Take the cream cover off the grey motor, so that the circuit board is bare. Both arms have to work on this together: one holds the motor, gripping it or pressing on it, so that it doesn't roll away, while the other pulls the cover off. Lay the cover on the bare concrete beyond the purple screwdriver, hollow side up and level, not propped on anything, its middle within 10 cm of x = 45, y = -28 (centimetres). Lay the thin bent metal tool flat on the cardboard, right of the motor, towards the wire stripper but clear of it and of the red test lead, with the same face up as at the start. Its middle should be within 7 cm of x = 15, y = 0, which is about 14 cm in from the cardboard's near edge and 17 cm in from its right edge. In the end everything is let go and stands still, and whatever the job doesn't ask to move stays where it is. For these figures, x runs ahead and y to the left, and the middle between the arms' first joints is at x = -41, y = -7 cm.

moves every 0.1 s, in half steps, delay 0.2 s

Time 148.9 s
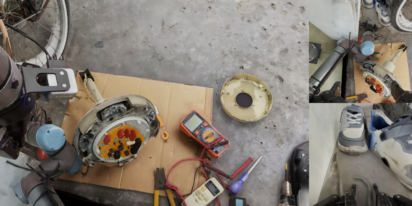C567 R363755331426560528536500593031 L444627293493600505523497597088

R500500500499500498469
hold
R501500497500500500477
R501500497500500500477
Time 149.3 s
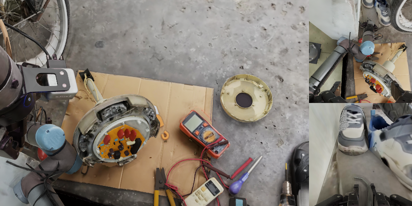C567 R363755331426561528536500593022 L444627293493600505523497597088

R501500497500500500477
hold
hold
hold
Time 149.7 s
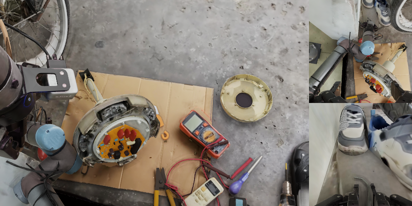C567 R363755331426561528536500593022 L444627293493600505523497597088

hold
R507498501499510498490
R515498505499518498490
R523496508499526498490
R527496508499528498490
R527496508499528498490
R522496506499520498490
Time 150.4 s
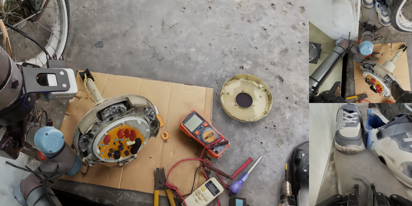C567 R364755332428562533542500591022 L444627293493600505523497597088

R521496504499518498490
R519496505500516500490
R519496503500516500490
R519496503500514500490
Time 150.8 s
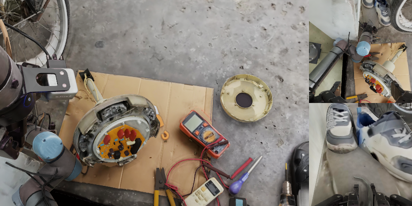C567 R367755333432562539549500587022 L444627293493600505523497597088

R517496504500514500490
R516496502500512500490
R514496503500510500490
R512496502500510500490
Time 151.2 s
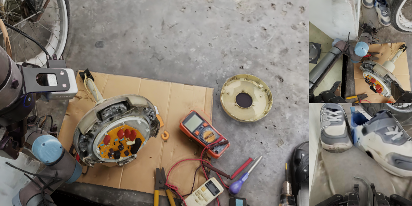C567 R369755333435563543555500583022 L444627293493600505523497597088

R512496502500508500490
R510496502500508500490
R510496502500508500490
R509496501500508500490
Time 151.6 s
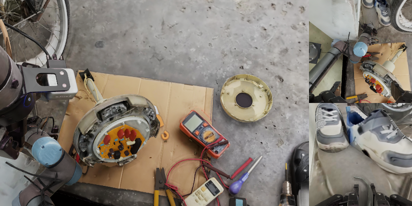C567 R371755333437563546559500581022 L444627293493600505523497597088

R509496501500506500490
R509496501500506500490
R507496501500506500490
R507496501499506498490
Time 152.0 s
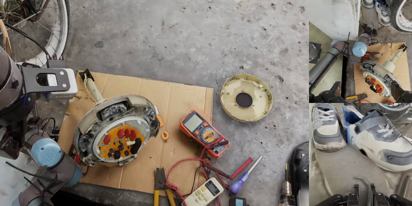C567 R372755334439563548561500579022 L444627293493600505523497597088

R507496501499508498490
R509496501497508499490
R509496501498508501490
R508496499498506501490
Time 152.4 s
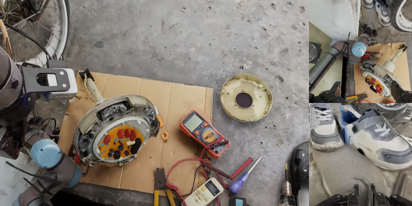C567 R373755334440564549563500577022 L444627293493600505523497597088

R506496499
R504496498
R502496499
hold
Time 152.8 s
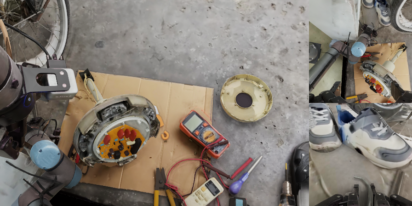C567 R374755334442564550565500576022 L444627293493600505523497597088

hold
R498496501
R498496501
R498496501
R498496501
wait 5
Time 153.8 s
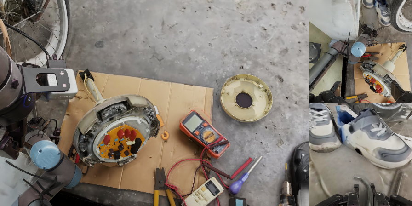C567 R374755334442564550566501575022 L444627293493600505523497597088

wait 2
R502496499
R502490499
R502484499
R502482499
R502486499
R502492499
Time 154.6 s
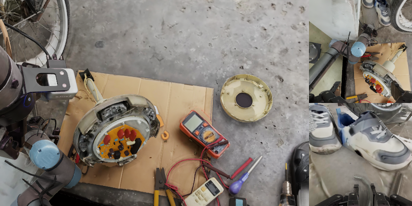C567 R374753334442564550566501575022 L444627293493600505523497597088

R502496499
hold
hold
hold
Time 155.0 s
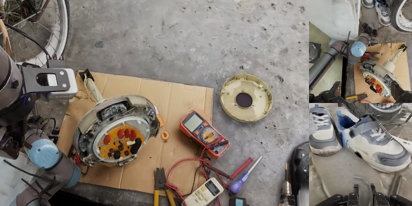C567 R374752334442564550566501575022 L444627293493600505523497597088

hold
R509492511503506501490
R518484521505512502490
R525474533507518506490
R530466539509522507490
R533462542510524509490
R537460545510526509490
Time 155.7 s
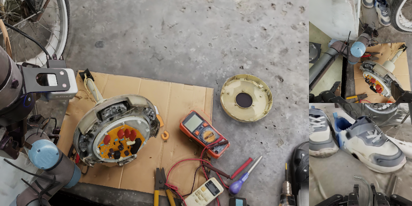C567 R376750336443563554569500573022 L444627293493600505523497597088

R537460545510526509490
R537460545510526509490
R540460544508528508490
R544460542508530508490
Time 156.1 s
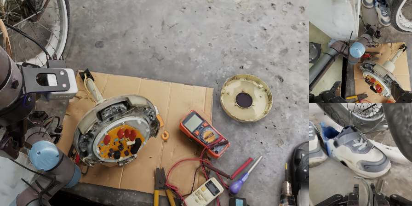C567 R380746341447558562576499565022 L444627293493600505523497597088

R546458531504530505490
R547456519503528503490
R543452499500522500490
R538446482497516499490
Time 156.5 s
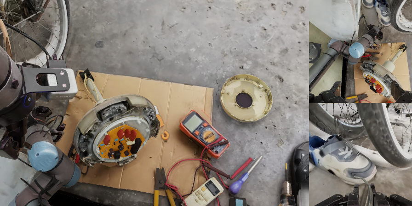C567 R385741346453555569583500556022 L444627293493600505523497597088

R536438472495512498490
R533430466492508497490
R533424464490508496490
R534418464487508495490
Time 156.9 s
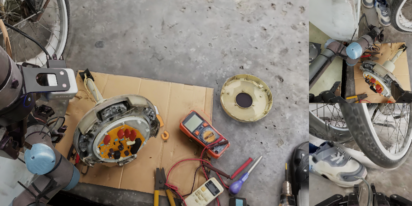C567 R390735345459556572587500549022 L444627293493600505523497597088

R536414463486508493490
R539412464486510493490
R543410462489510494490
R544408462489510494490
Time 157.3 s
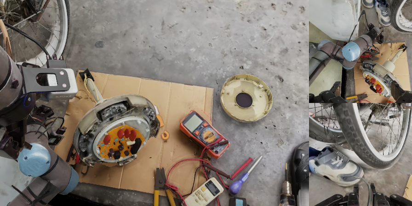C567 R393726341462560571588500547022 L444627293493600505523497597088

R551408457491508495490
R556408452491506495490
R563412443492504497490
R568414436495502498490
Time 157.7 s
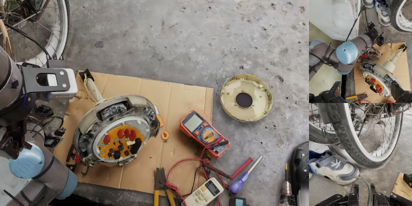C567 R399714336467565569590500543022 L444627293493600505523497597088

R575418427
R578422419497498499490
R569438427
R558454438
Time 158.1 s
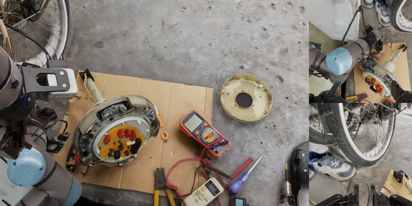C567 R407703328469567568591500542022 L444627293493600505523497597088

R546466450497496499490
R539474459
R534478464
R533482466
